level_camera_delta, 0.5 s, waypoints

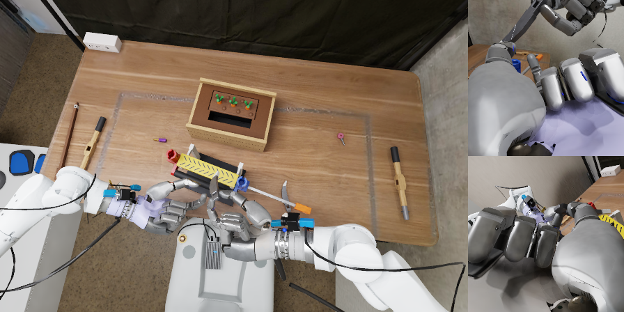R -38 534 54, -62 -9 78, 78 -16 60, 12, tips -58 -150 227, -56 -170 228, -30 -142 132, -10 -145 128, 10 -152 121. L -83 589 74, 89 -35 30, 45 56 -70, 23, tips -54 156 214, -53 188 216, -24 158 120, -4 160 116, 15 166 107. Camera 882, 0 96 27, 100 0 0

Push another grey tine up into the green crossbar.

R500500498500500500488i500500500r500500500l500500500 L535483512500499500502t500500500i500500500r500500500
